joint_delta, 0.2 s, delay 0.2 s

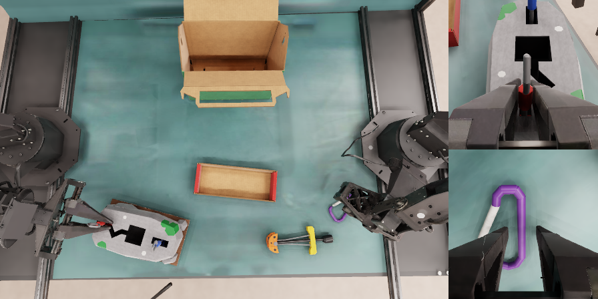R joints 48 -8 56 1 42 175, -161 -325 22, 1 -1 -100, -62 -78 0, 22. L joints -78 -10 73 -76 -59 29, -187 253 106, -24 -90 -37, -97 26 0, 6. Camera -137 12 681, 19 -2 -98, 0 -100 2

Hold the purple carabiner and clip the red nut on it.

R500510510501477497501 L499499502501500499494
